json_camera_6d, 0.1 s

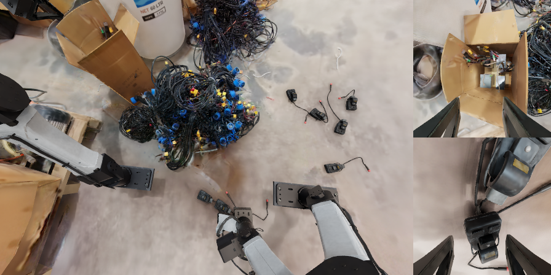R 147 343 622, 10 21 97, 2 -98 21, 58. L -420 -353 385, 19 -30 94, 68 73 9, 49. Camera 738, -4 -23 -97
{"right": {"position": [0.147, 0.343, 0.622], "rotation": [-0.995, 0.002, 0.097, 0.018, -0.978, 0.208], "gripper": 0.058}, "left": {"position": [-0.420, -0.353, 0.385], "rotation": [0.706, -0.621, -0.342, 0.682, 0.726, 0.091], "gripper": 0.049}}

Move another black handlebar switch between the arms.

{"right": {"position": [0.141, 0.308, 0.583], "rotation": [-0.989, -0.122, 0.082, 0.137, -0.966, 0.217], "gripper": 0.058}, "left": {"position": [-0.420, -0.353, 0.386], "rotation": [0.706, -0.620, -0.343, 0.682, 0.726, 0.089], "gripper": 0.050}}
